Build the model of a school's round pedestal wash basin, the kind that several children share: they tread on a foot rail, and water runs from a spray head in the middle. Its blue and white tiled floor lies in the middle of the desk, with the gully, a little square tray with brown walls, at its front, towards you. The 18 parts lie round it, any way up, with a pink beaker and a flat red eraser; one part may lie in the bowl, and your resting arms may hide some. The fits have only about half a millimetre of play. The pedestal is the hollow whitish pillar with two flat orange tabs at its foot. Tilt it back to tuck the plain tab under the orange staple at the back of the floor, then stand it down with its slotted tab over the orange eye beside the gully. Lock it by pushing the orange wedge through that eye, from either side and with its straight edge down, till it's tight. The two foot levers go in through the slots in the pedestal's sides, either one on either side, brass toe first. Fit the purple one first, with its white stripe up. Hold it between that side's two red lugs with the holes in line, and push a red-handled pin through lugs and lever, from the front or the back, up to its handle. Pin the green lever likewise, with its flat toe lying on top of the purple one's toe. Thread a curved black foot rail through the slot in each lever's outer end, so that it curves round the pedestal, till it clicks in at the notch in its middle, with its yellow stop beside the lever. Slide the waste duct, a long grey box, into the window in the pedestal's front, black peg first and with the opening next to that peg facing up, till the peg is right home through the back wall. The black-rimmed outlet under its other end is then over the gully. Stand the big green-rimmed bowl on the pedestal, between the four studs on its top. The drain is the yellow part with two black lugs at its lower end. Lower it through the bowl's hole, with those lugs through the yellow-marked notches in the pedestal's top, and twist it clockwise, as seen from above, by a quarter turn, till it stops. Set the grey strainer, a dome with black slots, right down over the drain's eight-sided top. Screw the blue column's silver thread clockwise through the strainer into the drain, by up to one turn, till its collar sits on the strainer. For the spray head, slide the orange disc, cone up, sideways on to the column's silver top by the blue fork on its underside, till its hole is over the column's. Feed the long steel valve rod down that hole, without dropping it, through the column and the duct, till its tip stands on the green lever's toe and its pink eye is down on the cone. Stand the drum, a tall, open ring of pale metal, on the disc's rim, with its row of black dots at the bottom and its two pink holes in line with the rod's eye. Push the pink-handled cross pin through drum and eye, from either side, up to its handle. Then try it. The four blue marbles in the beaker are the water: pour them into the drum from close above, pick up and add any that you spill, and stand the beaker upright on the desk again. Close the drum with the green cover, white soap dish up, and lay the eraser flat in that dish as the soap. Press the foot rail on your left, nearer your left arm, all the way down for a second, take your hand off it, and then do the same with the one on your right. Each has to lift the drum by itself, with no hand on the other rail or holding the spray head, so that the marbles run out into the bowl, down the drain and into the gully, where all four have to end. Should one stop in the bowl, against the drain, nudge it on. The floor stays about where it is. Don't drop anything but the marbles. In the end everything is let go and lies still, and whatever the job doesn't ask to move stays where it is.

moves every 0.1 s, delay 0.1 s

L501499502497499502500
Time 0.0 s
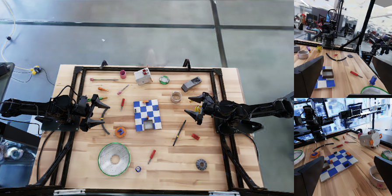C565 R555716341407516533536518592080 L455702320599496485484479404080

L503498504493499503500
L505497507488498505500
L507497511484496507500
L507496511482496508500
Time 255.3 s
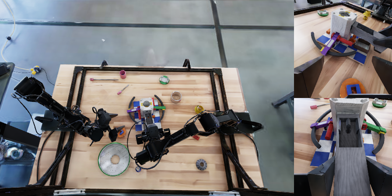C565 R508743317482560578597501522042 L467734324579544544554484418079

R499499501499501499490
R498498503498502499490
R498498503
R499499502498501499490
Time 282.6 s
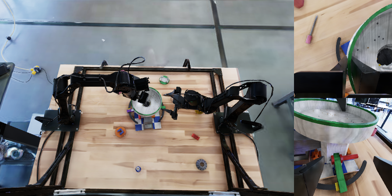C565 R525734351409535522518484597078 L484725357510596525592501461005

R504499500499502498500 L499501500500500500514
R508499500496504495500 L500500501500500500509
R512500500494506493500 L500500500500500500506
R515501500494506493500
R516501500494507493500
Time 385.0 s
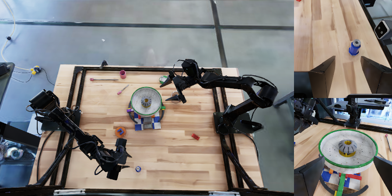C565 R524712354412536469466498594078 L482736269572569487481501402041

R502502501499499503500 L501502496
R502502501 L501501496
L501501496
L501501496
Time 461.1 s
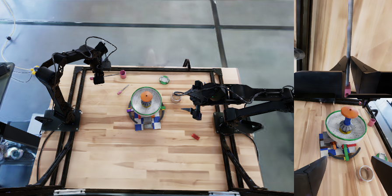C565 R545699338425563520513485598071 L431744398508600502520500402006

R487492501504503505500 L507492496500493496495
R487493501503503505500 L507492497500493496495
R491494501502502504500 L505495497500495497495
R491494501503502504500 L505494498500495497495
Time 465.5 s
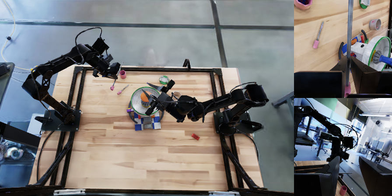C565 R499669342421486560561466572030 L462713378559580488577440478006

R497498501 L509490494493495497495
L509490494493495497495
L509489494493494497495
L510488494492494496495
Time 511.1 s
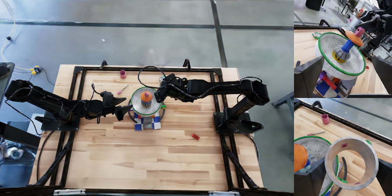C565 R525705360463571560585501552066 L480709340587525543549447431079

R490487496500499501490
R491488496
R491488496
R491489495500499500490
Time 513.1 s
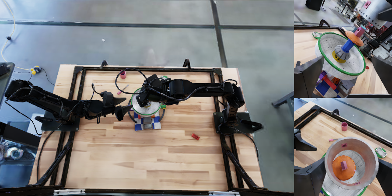C565 R503691349459571557582501558066 L480709340587525543549447431079

R495507499
R496506498
R497505499
R499506500
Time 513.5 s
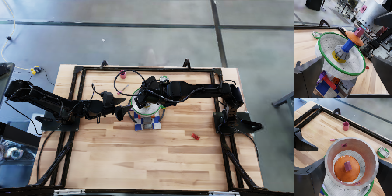C565 R502694349458571557582502558066 L480709340587525543549447431079

R500505501
R500505500
R500504500
R500502500
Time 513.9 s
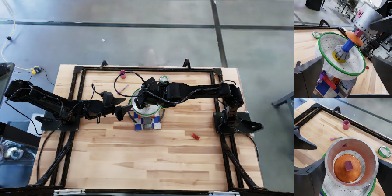C565 R501697349458571557582501558066 L480709340587525543549447431079

R500502500
R500502500
R500504500
R500504500
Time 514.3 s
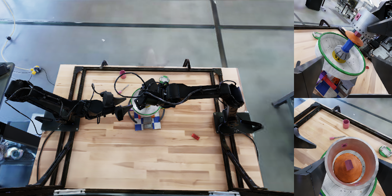C565 R501698349458571557582501558066 L480709340587525543549447431079

R500503500
R500502500
R499502500
R500504500
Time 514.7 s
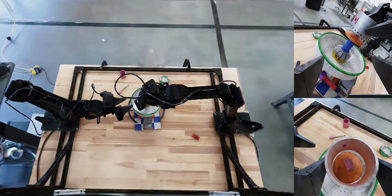C565 R501700349458571557582501558066 L480709340587525543549447431079

R500503500
hold
hold
hold
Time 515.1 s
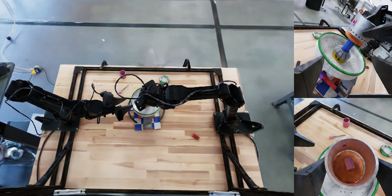C565 R501701349458571557582502558066 L480709340587525543549447431079

hold
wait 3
R500502500
R499504500
R499505500
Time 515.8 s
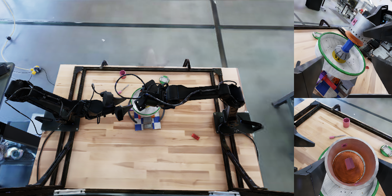C565 R501701349458571557582502558066 L480709340587525543549447431079

R500504500501501500490
R500503500
R500504500
R500504500
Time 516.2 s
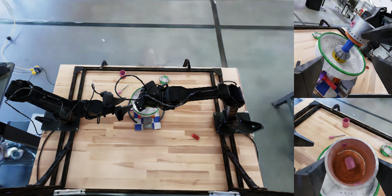C565 R501703349458570558582501557066 L480709340587525543549447431079

R500504500
R500505500
R500504500
R500502500
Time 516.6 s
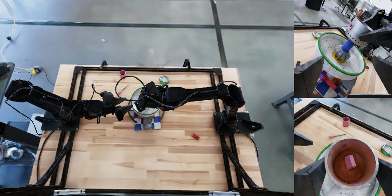C565 R501704349458570558582502557066 L480709340587525543549447431079

hold
hold
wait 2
R500501500499500500514 L498503503500501503500
R500501500500500500508 L496507506500501506500
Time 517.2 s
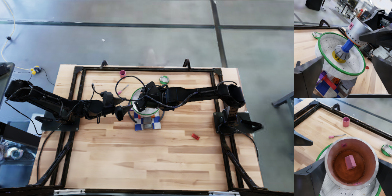C565 R501704349458570558582502557066 L480709341587525543550448431079

R500501499500500500507 L493509509500500508500
L493510509499500509500
L492510509499500509500
L492509508499500509500
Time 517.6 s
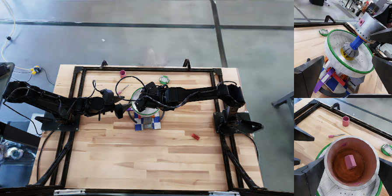C565 R501704349458570558582501557074 L477713345583536542555454431079

R501498499 L491509509500500509500
R501496497 L491509508499500508500
R502495496 L491509508499500508500
R503495496 L491510508499500508500
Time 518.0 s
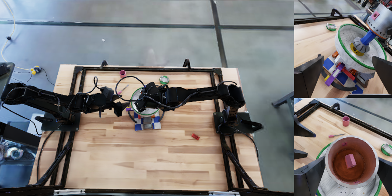C565 R502703348458570558582502557074 L474717348578546542560460431079

R502496497 L493507506499500506500
R504493497 L493507505499500506500
R506490495500499501500 L493507506499500506500
R508488494 L492508507499500507500
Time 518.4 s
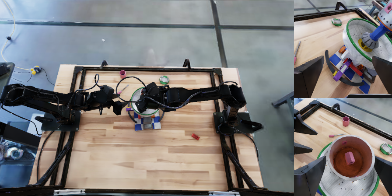C565 R503701347458570558582502557074 L471720350573554542564465432079

R509488494500498502500 L492508506499500507500
R509489494 L492508507499500507500
R506492496 L494507506499500505500
R507492499500498501500 L494508505499500505460
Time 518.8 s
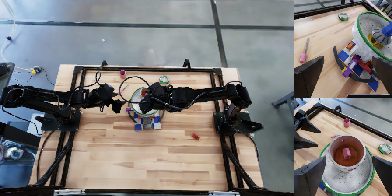C565 R506697344456569557581503559074 L468723353568560541567470432079

R510492502500496503500 L493508507499500506460
R512490502500495503500 L492510508499500508464
R512491501500495503500 L493510508499500508484
R512491502500495503500 L493510508499500507494
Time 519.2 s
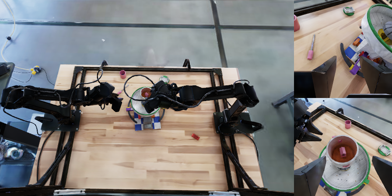C565 R510693344450567554577506564074 L465727356562567540569476432033

R508494501500496502500 L495507507499500505500
R507497503500495501500 L495508506499500505500
R508500504499493501500 L495509507499500506500
R509501506498492502500 L493511510499500507500
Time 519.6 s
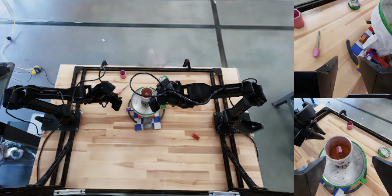C565 R514691345444567549572509569074 L463730359557572539571480433032

R509501505498493502500 L494510510499500507500
R509501504498493501500 L494511509499500507500
R508503505497491501500 L495511509499500506500
R506505506497490501500 L495511509499500506500
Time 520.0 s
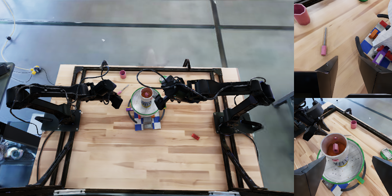C565 R517692347438567541564513576074 L461734362550578538573486433032

R505507506497490501500 L495511510499500507500
R505507505497491500500 L495510510499500506500
R504507505497489501500 L495509509499500506500
R503508506496487501500 L494510509499500506500
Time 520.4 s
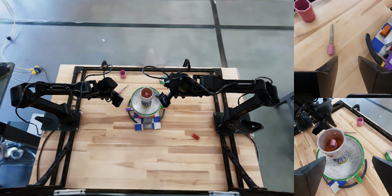C565 R519695350432568529553518583074 L459738366543582537574492433032

R503509506496486501500 L494509510499500506500
R503508506496484502500 L494510509499500506500
R503509508496482503500 L494510509499500506500
R502506505497488502500 L496507506499500504500
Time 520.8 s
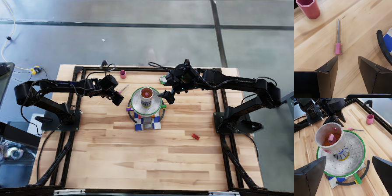C565 R520698352426567509533525591074 L457742370536586536574497433032

R502504506497488503500 L496506505499500503500
R502505507496485504500 L495507505499500504500
R503505511495481506500 L495507506499499504500
R503503511495481507500 L496506505499500504500
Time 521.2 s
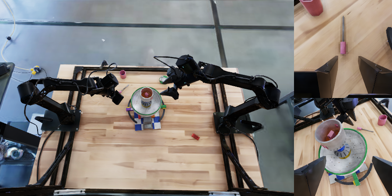C565 R521700355422562490513531594074 L455745372532588535574500433032

R503501513496483508506 L497503503
R502499513496485508506 L498501501
R502499510497489506500
R501498511497490506500
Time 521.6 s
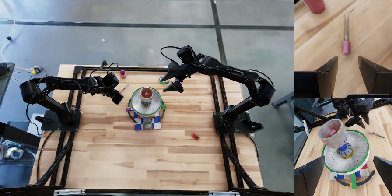C565 R523700361420552470490537592079 L455746373530589534574501433032

R499498512497490507500
R499498514497490508500
R500499510498494505500
R498500509498494504500
